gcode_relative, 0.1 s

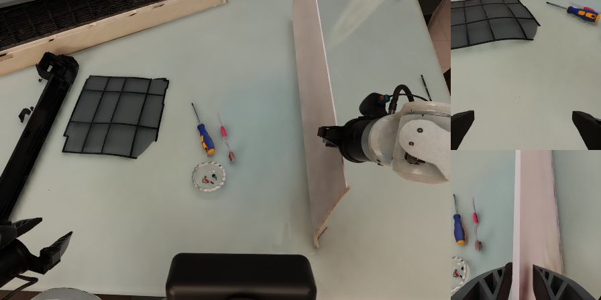R 402 -193 254, 55 25 -80, -1 -95 -31, 15. L 246 401 104, 75 -33 -57, -38 -93 3, 80. Camera 0 13 852, 53 1 -85, 3 -100 1

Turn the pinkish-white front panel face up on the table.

T1 G91 G1 X-0.5 Y-3.5 Z-0.7 A3.9 B0.4 C-0.7 S0.0
